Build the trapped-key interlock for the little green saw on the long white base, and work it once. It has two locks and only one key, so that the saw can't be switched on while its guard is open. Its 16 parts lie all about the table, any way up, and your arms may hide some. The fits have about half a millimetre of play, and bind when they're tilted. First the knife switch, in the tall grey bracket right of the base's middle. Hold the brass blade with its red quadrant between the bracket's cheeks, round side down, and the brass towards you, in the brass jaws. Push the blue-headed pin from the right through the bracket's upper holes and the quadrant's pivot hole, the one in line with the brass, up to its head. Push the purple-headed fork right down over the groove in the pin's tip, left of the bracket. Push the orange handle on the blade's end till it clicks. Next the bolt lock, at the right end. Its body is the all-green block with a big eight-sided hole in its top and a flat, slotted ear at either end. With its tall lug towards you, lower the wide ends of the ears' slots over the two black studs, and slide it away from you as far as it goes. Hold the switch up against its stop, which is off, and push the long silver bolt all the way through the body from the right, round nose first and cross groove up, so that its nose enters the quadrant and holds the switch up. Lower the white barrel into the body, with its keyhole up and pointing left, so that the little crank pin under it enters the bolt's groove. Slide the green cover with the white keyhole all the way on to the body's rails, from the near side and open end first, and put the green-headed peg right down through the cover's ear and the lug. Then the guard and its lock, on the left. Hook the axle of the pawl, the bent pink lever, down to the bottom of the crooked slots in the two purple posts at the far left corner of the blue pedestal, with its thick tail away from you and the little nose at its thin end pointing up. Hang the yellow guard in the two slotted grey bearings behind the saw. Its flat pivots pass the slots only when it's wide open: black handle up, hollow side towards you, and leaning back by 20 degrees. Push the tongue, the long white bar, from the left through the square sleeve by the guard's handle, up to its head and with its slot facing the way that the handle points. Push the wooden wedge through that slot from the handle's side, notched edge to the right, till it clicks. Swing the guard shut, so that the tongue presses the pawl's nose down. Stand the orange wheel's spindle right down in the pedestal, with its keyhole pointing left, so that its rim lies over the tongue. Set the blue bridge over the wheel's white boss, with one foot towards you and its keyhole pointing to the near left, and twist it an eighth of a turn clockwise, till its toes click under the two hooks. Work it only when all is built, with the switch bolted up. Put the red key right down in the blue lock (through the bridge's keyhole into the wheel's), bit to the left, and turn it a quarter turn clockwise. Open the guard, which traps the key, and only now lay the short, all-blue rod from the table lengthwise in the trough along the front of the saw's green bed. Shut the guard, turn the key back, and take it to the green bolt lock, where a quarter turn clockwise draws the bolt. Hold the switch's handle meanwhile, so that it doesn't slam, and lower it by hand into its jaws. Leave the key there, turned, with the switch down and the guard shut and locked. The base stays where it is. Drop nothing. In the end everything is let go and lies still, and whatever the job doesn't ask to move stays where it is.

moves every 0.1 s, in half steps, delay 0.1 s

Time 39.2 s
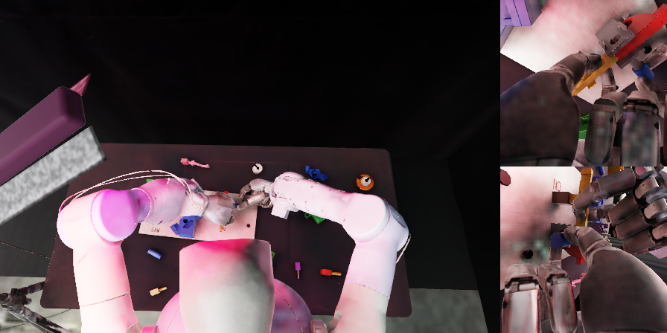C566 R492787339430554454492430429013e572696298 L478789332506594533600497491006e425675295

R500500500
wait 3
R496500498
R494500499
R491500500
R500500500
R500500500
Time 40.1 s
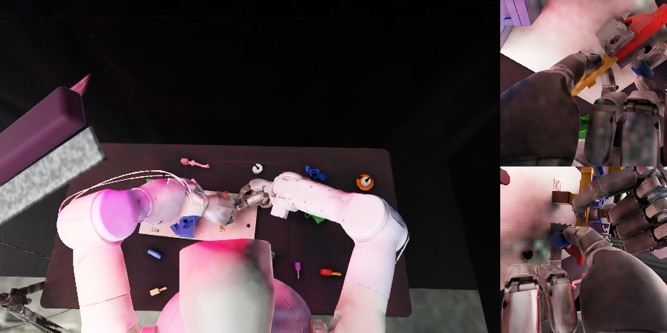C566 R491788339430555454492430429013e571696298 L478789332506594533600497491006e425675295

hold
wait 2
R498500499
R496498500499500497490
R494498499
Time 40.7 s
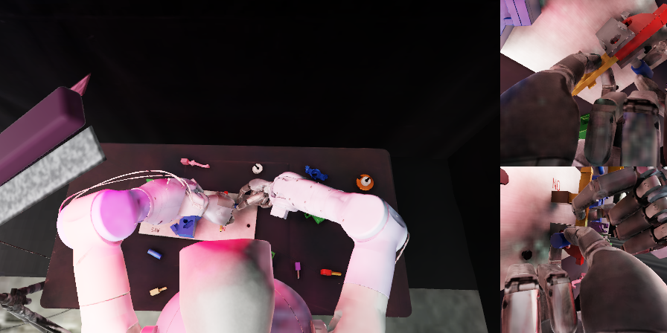C566 R491788339430555454492430429013e571696298 L478789332506594533600497491006e425675295

R491500500
R491500500
R491500500
R493500501
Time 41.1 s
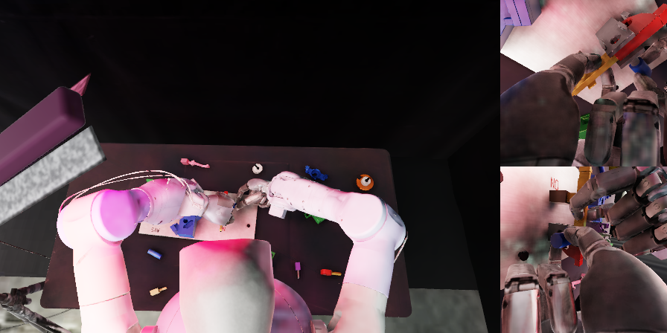C566 R490788339430555454491430429013e570696298 L478789332506594533600497491006e425675295

R493500501
R491500500
R500500500
R500500500
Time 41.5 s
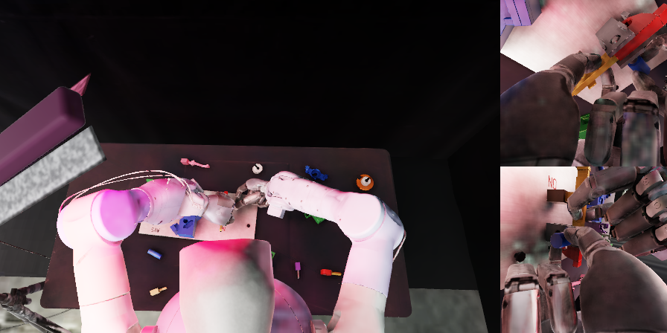C566 R489788339430555454492430429013e569696299 L478789332506594533600497491006e425675295

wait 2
R498500499
R496500500
R494500499
R494500499
R493500501
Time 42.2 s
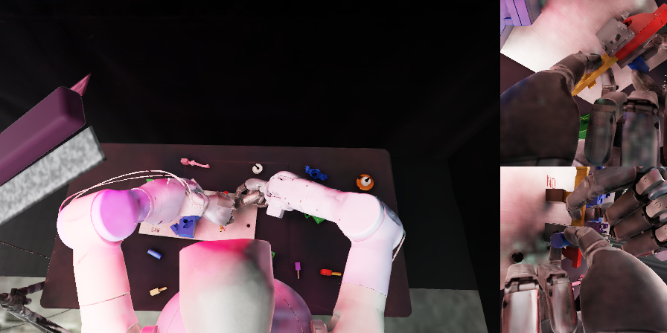C566 R488787339430555454491430429013e569696299 L478789332506594533600497491006e425675295

R491500500
R493500501
R493500501
R493500501
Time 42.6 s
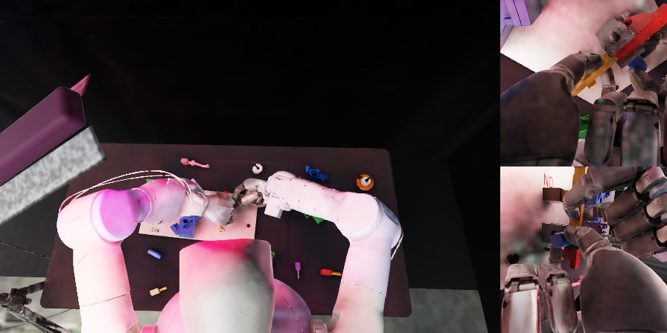C566 R486787339430555454492430429013e568697299 L478789332506594533600497491006e425675295

R493500501
R494500499
hold
R500500500
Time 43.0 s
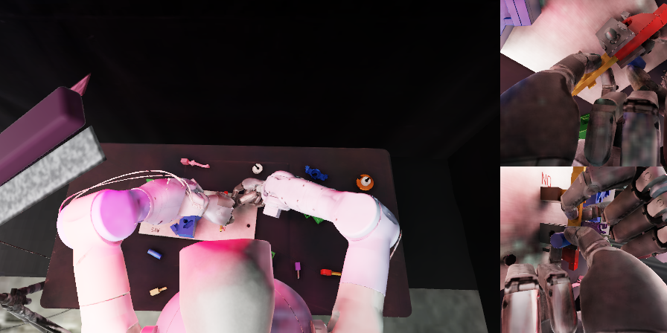C566 R486787339430555454492430429013e567697299 L478789332506594533600497491006e425675295

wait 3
R500500500500500500514 L500500500500500500514
R500500500500500500507 L500500500500500500507
R498500499500500500505
hold
hold
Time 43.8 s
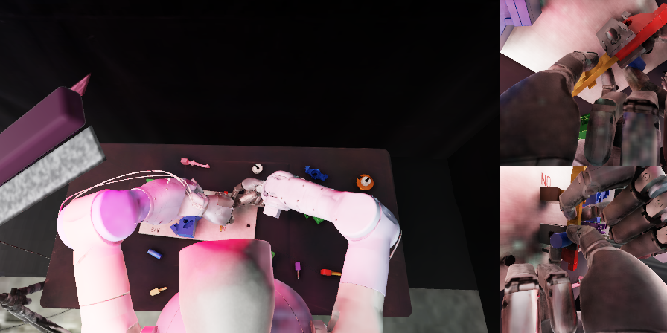C566 R485787339430555454492430429018e567697299 L478789332506594533600497491011e425675295

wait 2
R503500499500500500513 L500498500500500500513
R505500498500500500513 L499496502500500500513
R504500500500500500507 L498496504500500500507
R503500499 L499496502
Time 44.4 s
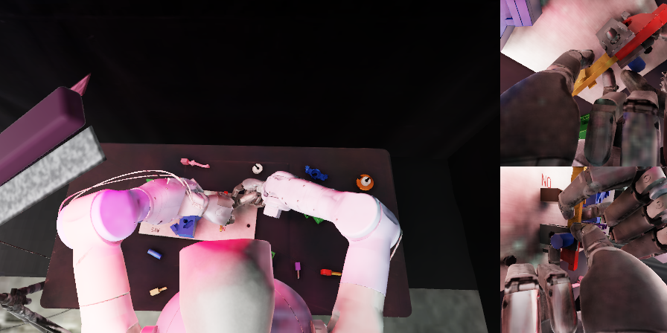C566 R486787339430555454492430429028e568697299 L478789332506594533600497491021e425675295

hold
hold
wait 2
R511486508 L500494500
R518472517 L499490497
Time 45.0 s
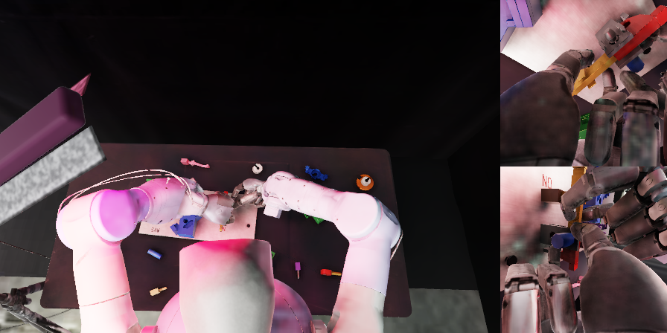C566 R486787339430555454492430429028e568696299 L478788332506594533600497491021e425674295

R537476515517490493500 L497488496
R553486510533478486500 L497488496
R559490504542468484500 L498488499
R559494495548462482500 L498490499
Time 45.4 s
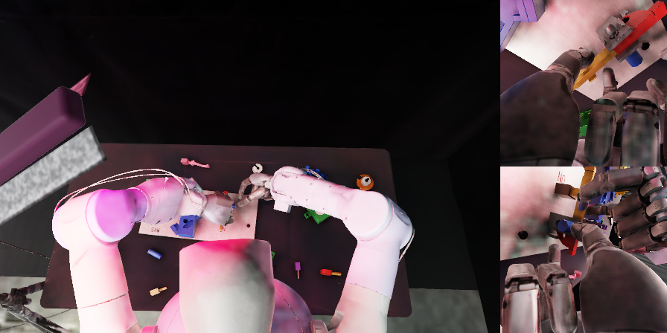C566 R495783342440567457497444418028e572689298 L478786331506594532600497491021e424672294

R557494487548458487500 L496486495
R551490480544454489500 L494482494
R548492469541448490500 L493478496499498502500
R545494463539446491500 L492476498
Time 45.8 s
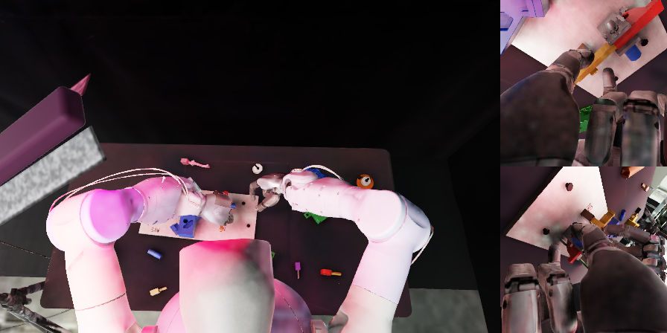C566 R507782338461586467523474406028e576680295 L477782330506595532600497491021e423669293

R544498451534444495500 L492476498500500504500
R542500441530442495500 L493476496
R544504433525440495500 L495480497
R547506428522438496500 L496486500
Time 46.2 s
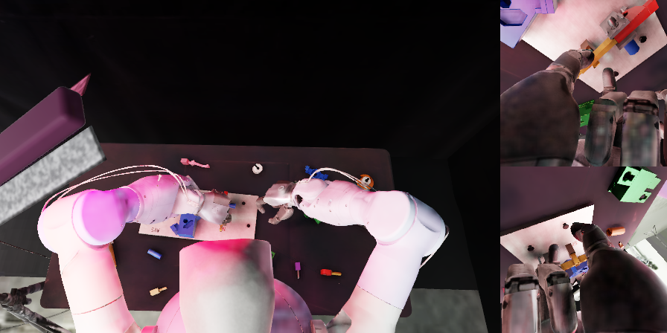C566 R517782326478594476562495421029e579674292 L476777330504595532600499491021e422665291

R551510421517436498500e518486487 L500500500
R553514417514436499500e515490488 L502510501
R556516416511438497500 L503514504501500498500
R557514417508440497500 L504514505
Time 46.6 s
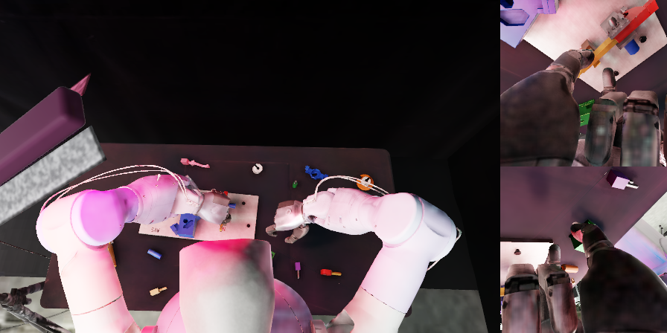C566 R529784309490598481591501459029e581671290 L476778330504595532600499491021e422665291

R559516418505440498500 L505514503499500497500
R561516419503442499500 L504512502e493518505
R533508454502468501500 L502508501
R507502490500494500500
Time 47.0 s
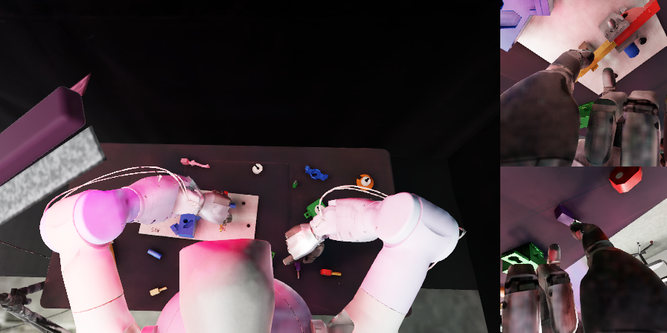C566 R541788292499598482600501500029e581669290 L476780330505595532600497491021e421668292

hold
hold
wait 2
R499526497500498500500
R499552497
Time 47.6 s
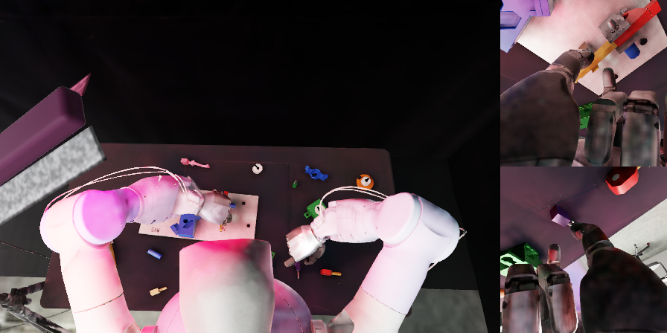C566 R541789292499598482600501501029e581670290 L476781330505595532600498491021e421668292

R500556496
R500550496
R498530495500498500492
R498512495500498500492
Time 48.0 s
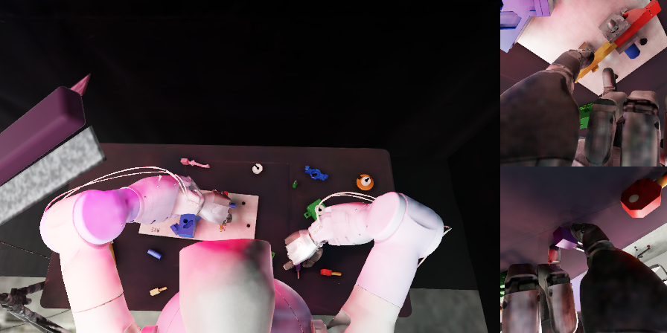C566 R541799291500598482600501502028e580679293 L476781330505595532600498491021e421668292

R497504496500500500490e512508495
R497502496500500500494e514506494
R501502498499500502481
R501500498499500502484
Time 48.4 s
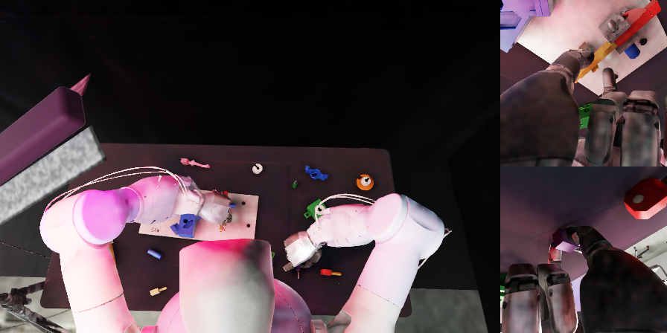C566 R541800290500598482600501502014e581680293 L476781330505595532600498491021e421668292

R500500500500500500490
R500500500500500500490
R500500500500500500490
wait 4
R496474500498508499490 L499486511498488495500
R492448503496514498490 L496472520497476494500
R476452503487538495490 L493468526495472493508
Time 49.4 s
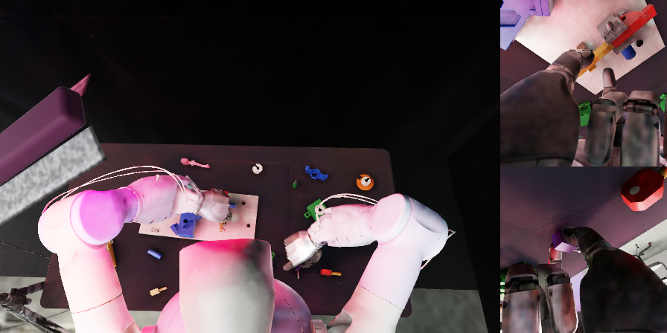C566 R540797290499598481600501499012e582678292 L476779332505595531600495498021e420668292

R460464504478560495490 L494468524495472493508
R453468500470562498490 L493474521493472492508
R449468498466562500490 L494478520490474493505
R444466495461558502490 L495480518489474492506
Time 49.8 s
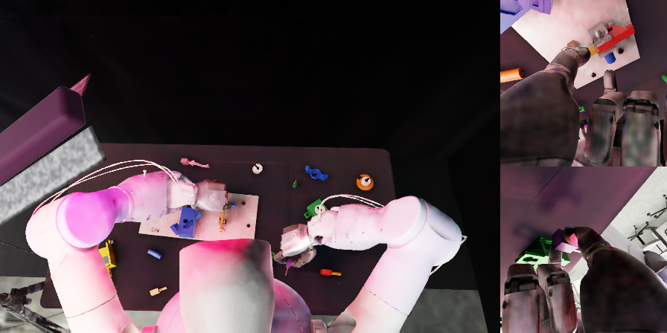C566 R531788290490593465591494458012e585674289 L475773337504596527598490519031e416665290

R441466496459556505490 L495480518489474492500
R438466497455554508490 L493484517488474493506
R437466499452552509490 L494484515486474493500
R436466502451550512490 L493486512484476492505
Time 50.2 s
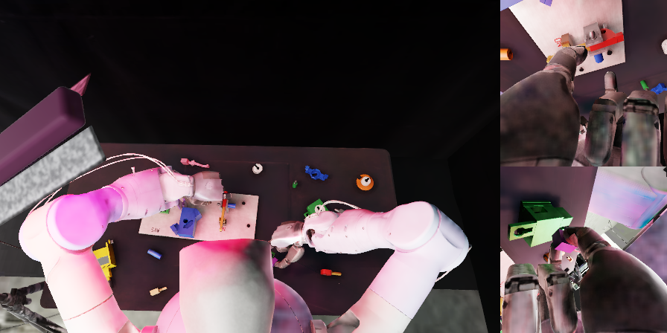C566 R518781290467577446566478429012e590677287 L474769341505598519591488539038e413665288

R435466507450548514490 L492490511484476492500
R438466510449544516490e524546488 L490492511484476492505
R439468513447544515490e524550488 L490492511484478492500
R443470522446544517490 L489492508482478491505
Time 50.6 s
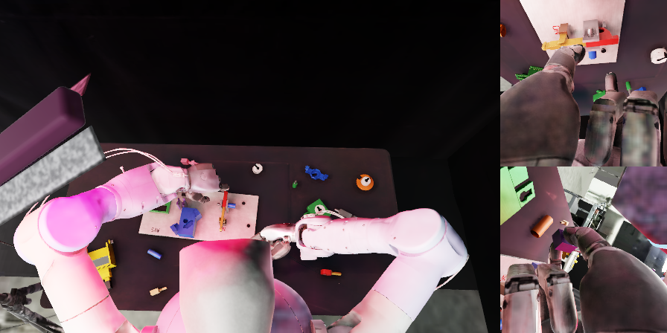C566 R504773292439549438543454422012e593685285 L472767343509599509582488556043e410667287

R444470525445540518490 L487494507482478491500
R447472528444538520490 L486496506482478491505
R450474530445538523490 L486496504480478491500
R454476535445536523490e499550497 L487496502478480491505
